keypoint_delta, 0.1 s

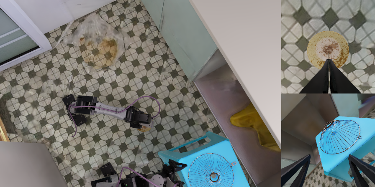R 187 1473 -113, 92 36 14, -8 53 -84, 89. L -1 1939 161, 25 96 -8, -23 -2 -97, 1. Camera 2000, 0 99 17, 100 0 0

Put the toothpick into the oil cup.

R500500500500498504500502496 L508537498517496505514496496
